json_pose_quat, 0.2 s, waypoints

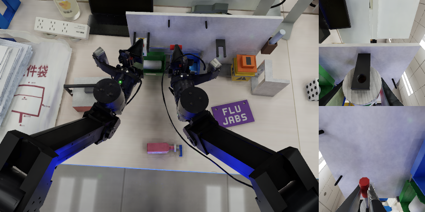R 519 -18 168, 98 20 1, 1 1 -100, 14. L 524 77 162, 95 -31 0, 0 -1 100, 48. Camera 162 13 759, 31 1 -95, 5 -100 1
{"right": {"position": [0.519, -0.018, 0.168], "rotation": [0.552, -0.543, 0.446, -0.448], "gripper": 0.014}, "left": {"position": [0.524, 0.077, 0.162], "rotation": [0.571, 0.575, 0.414, 0.415], "gripper": 0.048}}

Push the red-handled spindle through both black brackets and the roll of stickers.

{"right": {"position": [0.520, -0.017, 0.163], "rotation": [0.545, -0.546, 0.450, -0.450], "gripper": 0.000}, "left": {"rotation": [0.571, 0.575, 0.413, 0.415], "gripper": 0.036}}
